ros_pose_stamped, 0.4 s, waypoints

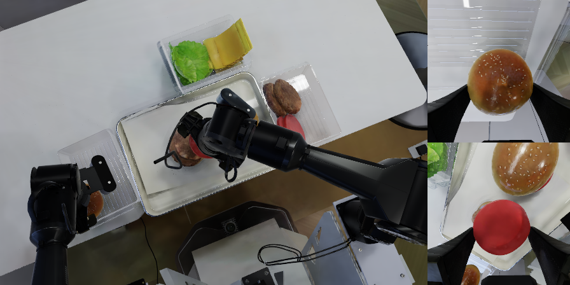R 275 5 109, 15 14 -98, -84 -51 -20, 81. L 252 322 66, -7 32 -95, -99 -13 3, 85. Camera 162 27 756, 17 -6 -98, -34 -94 0
right_pose: {position: {x: 0.2750, y: 0.0050, z: 0.1093}, orientation: {x: -0.869, y: 0.484, z: -0.031, w: 0.096}}
right_gripper: {position: 0.0812}
left_pose: {position: {x: 0.2523, y: 0.3217, z: 0.0664}, orientation: {x: -0.740, y: 0.652, z: 0.135, w: 0.097}}
left_gripper: {position: 0.0852}

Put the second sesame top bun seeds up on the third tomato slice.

right_pose: {position: {x: 0.2883, y: 0.0462, z: 0.0974}, orientation: {x: -0.904, y: 0.409, z: -0.089, w: 0.086}}
right_gripper: {position: 0.0671}
left_gripper: {position: 0.0676}
